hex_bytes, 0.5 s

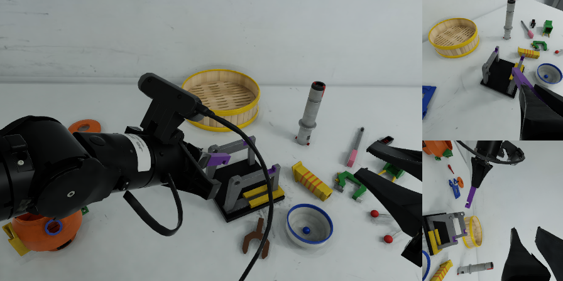R 172 225 213, -70 3 71, 15 -97 19, 28. L -12 304 300, 50 59 63, 77 3 -64, 12. Camera 515, 1 67 74, 100 -1 0

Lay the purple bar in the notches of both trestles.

800800800800800800B8C97B8B87D07E79A7C33FFF
